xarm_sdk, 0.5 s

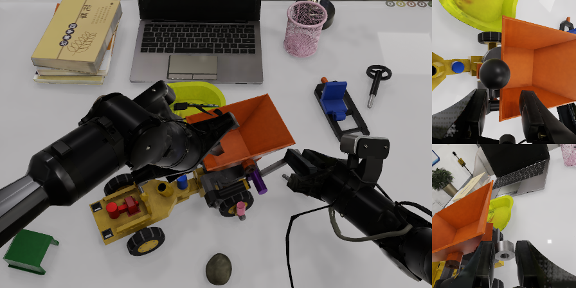R 377 -177 139, 80 51 -31, 31 -80 -51, 20. L 359 -21 175, 40 -34 -85, 28 -84 47, 30. Camera 6 -37 726, 56 -1 -83, -1 -100 0
right.set_servo_cartesian([376.6, -176.7, 139.5, -121.0, -53.2, -32.1])
right.set_gripper_position(186)
left.set_servo_cartesian([359.2, -21.0, 175.0, 151.0, -14.0, 26.3])
left.set_gripper_position(288)

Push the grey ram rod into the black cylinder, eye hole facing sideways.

right.set_servo_cartesian([376.6, -176.5, 139.5, -121.0, -53.2, -32.1])
right.set_gripper_position(0)
left.set_servo_cartesian([363.5, -25.0, 161.6, 151.2, -13.5, 26.4])
left.set_gripper_position(294)
